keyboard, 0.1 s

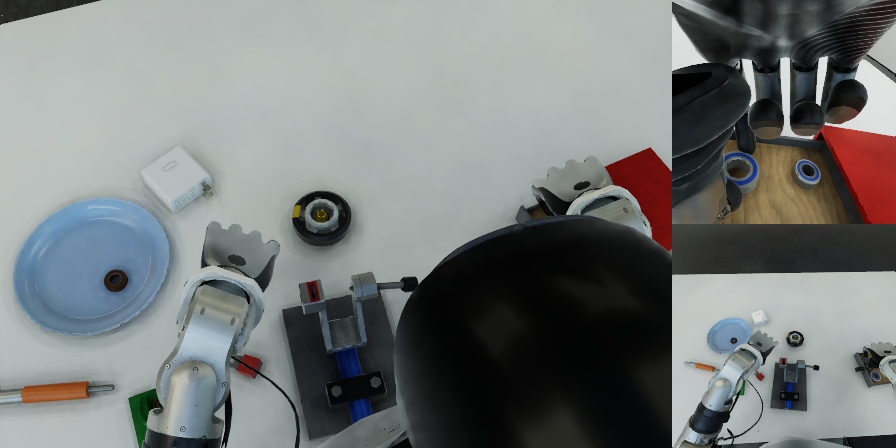R 253 688 402, 8 100 1, 13 0 -99, 23, tips -5 -72 135, -6 -109 133, 5 -76 88, 19 -80 85, 30 -85 75. L -89 656 305, -10 100 2, 20 0 98, 61, tips -8 60 138, -9 136 134, 7 79 84, 22 81 85, 36 82 77. Camera 714, 0 86 50, 100 0 0

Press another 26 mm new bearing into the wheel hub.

R> x23 L> a11 r2 s18 q5 l1 x10 thumb 0 1 0 index 0 -2 0
